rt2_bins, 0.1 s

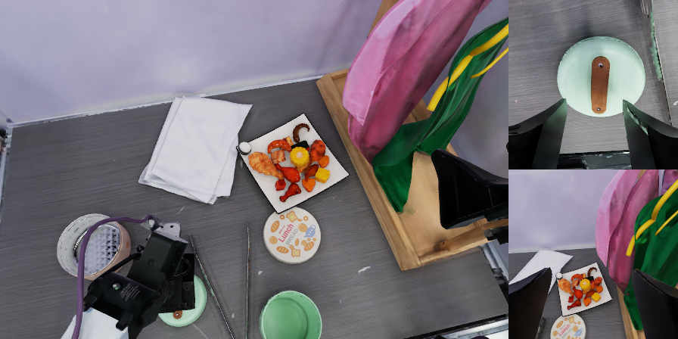R 251 -268 471, 100 -1 3, -1 -100 -9, 88. L 238 151 59, 27 -4 -96, -18 -98 -1, 57. Camera 147 2 769, 42 -10 -90, -22 -98 0

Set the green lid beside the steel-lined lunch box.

0 128 128 128 128 128 128 0 127 129 126 128 129 128 87
